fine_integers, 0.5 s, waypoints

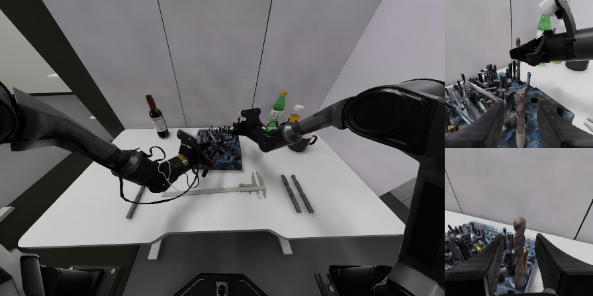R 521 -89 137, 89 38 -26, 39 -92 -1, 36. L 365 28 136, 77 -60 -22, -61 -79 0, 36. Camera 17 -11 456, 73 0 -68, 0 -100 0
52144,-8905,13701,-22669,-4456,-17418,3572,36534,2775,13602,20584,-7007,16516,3568

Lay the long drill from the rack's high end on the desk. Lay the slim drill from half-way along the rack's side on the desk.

52110,-8912,13463,-22736,-4471,-17342,3124,36527,2780,13510,20605,-7018,16496,3169
